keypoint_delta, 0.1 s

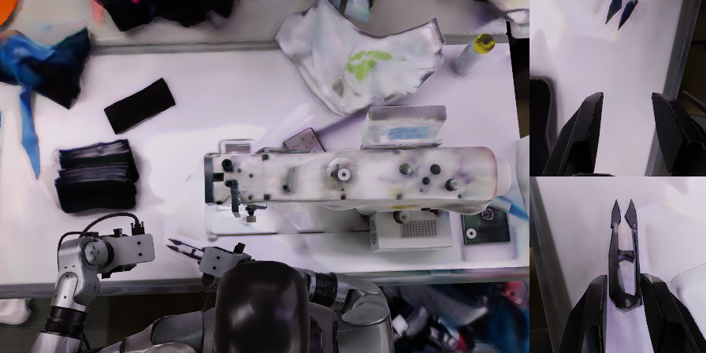R -125 1066 -3, -77 59 26, 34 3 94, 22. L -261 1005 4, 26 97 2, 13 -1 -99, 36. Camera 1104, 0 99 15, 100 0 0

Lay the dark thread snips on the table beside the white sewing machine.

R464512504500497499486494476 L500500500500500505501500496
